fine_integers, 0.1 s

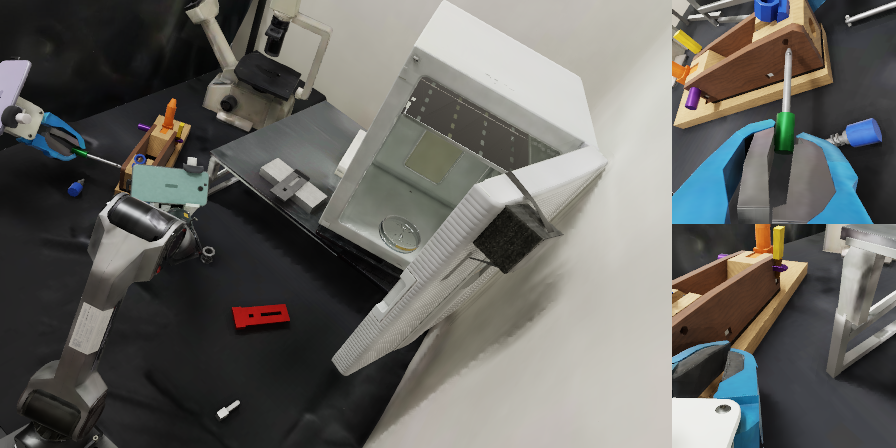R 490 22 49, 66 67 -34, 72 -70 -1, 0. L 391 196 85, 66 -52 -55, -75 -41 -52, 13. Camera -174 -509 867, 74 13 -66, 47 -80 37
48964,2193,4903,-20845,-8727,-14556,0,39119,19585,8527,-21707,17093,-14930,1287

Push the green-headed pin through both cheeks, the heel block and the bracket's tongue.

48979,2195,4915,-20835,-8756,-14584,0,39111,19601,8844,-21674,17024,-15006,0
